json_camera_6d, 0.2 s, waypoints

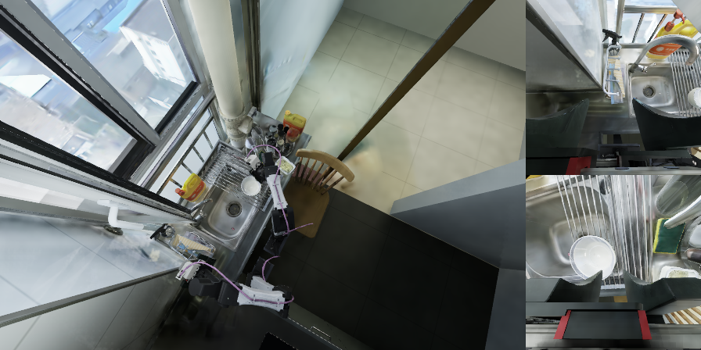R -25 9 1270, -50 2 87, 58 -73 35, 43. L -297 408 961, -74 -23 63, 48 -84 26, 87. Camera 1349, 0 -31 -95
{"right": {"position": [-0.025, 0.009, 1.270], "rotation": [-0.643, -0.682, -0.350, 0.584, -0.731, 0.352], "gripper": 0.043}, "left": {"position": [-0.297, 0.408, 0.961], "rotation": [-0.469, -0.499, -0.729, 0.483, -0.836, 0.261], "gripper": 0.087}}

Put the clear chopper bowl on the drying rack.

{"right": {"position": [-0.030, 0.009, 1.270], "rotation": [-0.636, -0.681, -0.362, 0.574, -0.731, 0.368], "gripper": 0.042}, "left": {"position": [-0.297, 0.408, 0.961], "rotation": [-0.469, -0.499, -0.729, 0.483, -0.836, 0.261], "gripper": 0.087}}
